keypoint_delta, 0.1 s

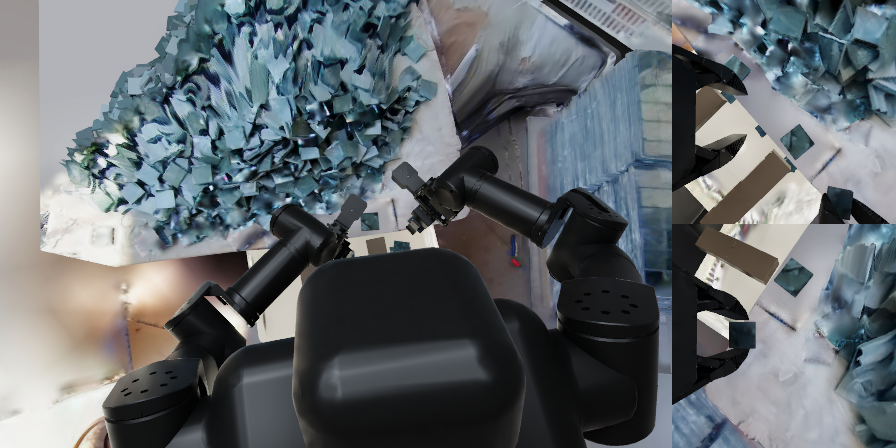R 227 1156 301, -3 100 2, 73 1 69, 50. L -8 1152 241, 3 97 22, 82 10 -56, 68. Camera 1166, 0 97 25, 100 0 0

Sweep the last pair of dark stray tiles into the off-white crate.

R483502482475489472490507491 L470498517500496515492508459
